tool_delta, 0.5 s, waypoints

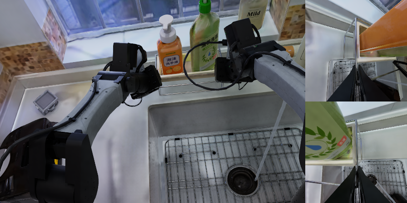R 120 631 542, -18 82 54, 98 21 0, 7. L -86 629 537, 39 72 57, 87 -49 2, 7. Camera 772, -13 80 59, 99 16 0

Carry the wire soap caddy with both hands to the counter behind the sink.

R525497521502510498493 L524496519494509504493
